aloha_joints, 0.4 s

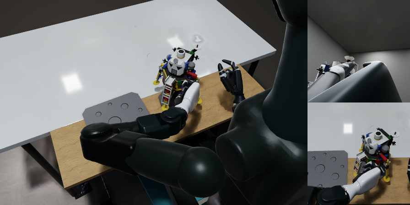R joints -3 -13 25 -12 -21 -10 -51, 387 -171 255, 62 34 70, 36 -92 13, 16, tips -31 63 213, -23 97 206, -28 67 143, -46 80 131, -69 89 130. L joints -56 35 -86 -31 111 0 -31, 390 -19 151, 76 -30 -57, -16 -94 29, 8, tips 10 80 216, 3 110 212, 16 73 153, 34 84 140, 58 94 142. Camera -140 383 901, 56 -28 -78, -45 -89 0
[-0.982, 0.616, -1.508, -0.535, 1.942, 0.001, -0.542, 0.08, 0.010, 0.080, 0.216, 0.003, 0.110, 0.212, 0.016, 0.073, 0.153, 0.034, 0.084, 0.140, 0.058, 0.094, 0.142, -0.055, -0.222, 0.443, -0.211, -0.358, -0.179, -0.892, 0.17, -0.031, 0.063, 0.213, -0.023, 0.097, 0.206, -0.028, 0.067, 0.143, -0.046, 0.080, 0.131, -0.069, 0.089, 0.130]

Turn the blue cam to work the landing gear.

[-0.955, 0.508, -1.494, -0.562, 1.960, -0.035, -0.754, 0.00, 0.010, 0.080, 0.216, 0.003, 0.110, 0.212, 0.016, 0.073, 0.153, 0.034, 0.084, 0.140, 0.058, 0.094, 0.142, -0.055, -0.222, 0.443, -0.211, -0.358, -0.179, -0.892, 0.24, -0.031, 0.064, 0.213, -0.023, 0.097, 0.206, -0.028, 0.067, 0.143, -0.046, 0.080, 0.131, -0.069, 0.089, 0.130]
